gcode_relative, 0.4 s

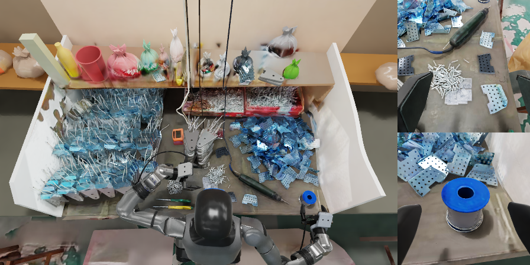R 121 -445 77, 96 -4 -29, -4 -100 0, 81. L 200 59 189, 6 -88 -47, -100 -6 -1, 81. Camera -107 45 1157, 47 2 -88, 4 -100 0

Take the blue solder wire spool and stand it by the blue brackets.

T1 G91 G1 X-0.1 Y-0.9 Z-0.1 A-0.3 B-0.1 C-0.1 S81.8
T2 G91 G1 X0.3 Y-0.1 Z-0.1 A0.1 B-0.3 C-0.2 S81.8
